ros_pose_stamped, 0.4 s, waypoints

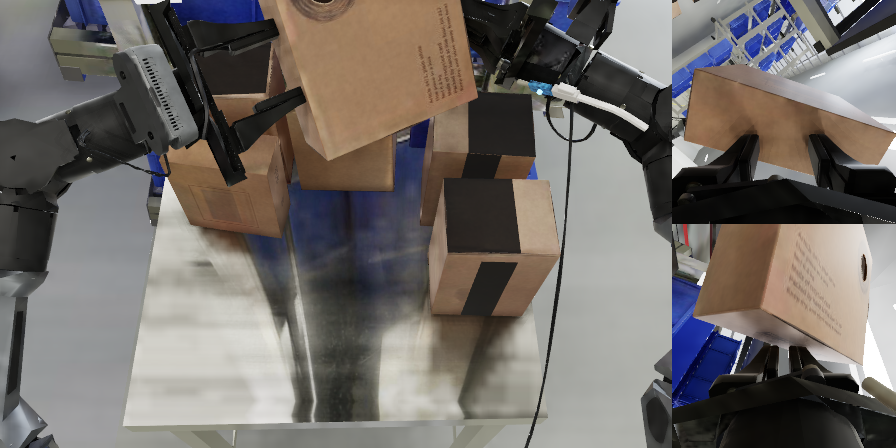R 431 -104 473, 51 85 16, -36 5 93, 9. L 347 61 492, 45 -89 2, 70 37 61, 46. Camera -33 -7 881, 50 4 -87, 1 -100 -3
right_pose: {position: {x: 0.4307, y: -0.1035, z: 0.4732}, orientation: {x: 0.064, y: 0.646, z: 0.688, w: 0.325}}
right_gripper: {position: 0.0090}
left_pose: {position: {x: 0.3474, y: 0.0610, z: 0.4925}, orientation: {x: 0.539, y: 0.447, z: -0.157, w: 0.697}}
left_gripper: {position: 0.0455}

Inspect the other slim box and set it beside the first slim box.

right_pose: {position: {x: 0.4200, y: -0.0962, z: 0.4761}, orientation: {x: 0.045, y: 0.649, z: 0.691, w: 0.316}}
right_gripper: {position: 0.0100}
left_pose: {position: {x: 0.3474, y: 0.0557, z: 0.4838}, orientation: {x: 0.624, y: 0.337, z: -0.033, w: 0.704}}
left_gripper: {position: 0.0448}
